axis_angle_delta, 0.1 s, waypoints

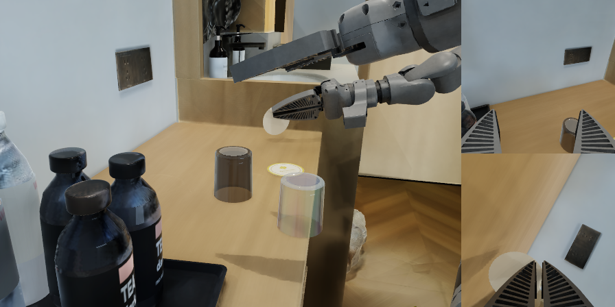R 538 -177 86, 86 47 -22, -4 48 87, 9. L 337 256 254, 93 -1 -38, -2 -100 -1, 119. Camera 93 707 316, 52 -79 -33, -83 -56 0

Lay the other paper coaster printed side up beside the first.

right position: -1.8 0.2 -1.5; rotation: -0.79 -0.51 0.33 8.1; gripper: 0.0
